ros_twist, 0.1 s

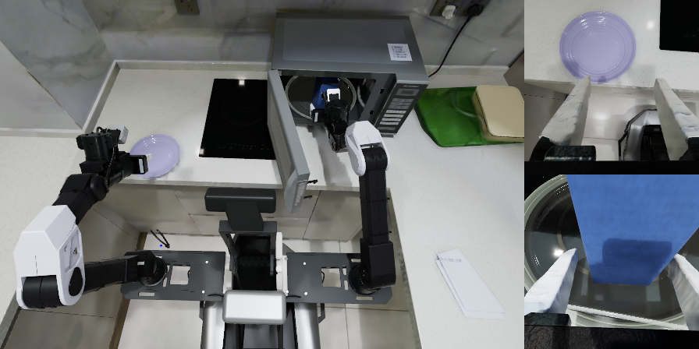R 607 -231 98, 95 8 -32, 9 -100 0, 89. L 276 351 223, 74 1 -67, 1 -100 0, 60. Camera -147 -36 888, 49 3 -87, 4 -100 -2

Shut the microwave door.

right_twist: {linear: {x: -0.016, y: -0.001, z: -0.005}, angular: {x: 0.00, y: 0.00, z: 0.00}}
right_gripper: {position: 0.090}
left_twist: {linear: {x: 0.000, y: 0.000, z: 0.000}, angular: {x: 0.00, y: 0.00, z: 0.00}}
left_gripper: {position: 0.060}
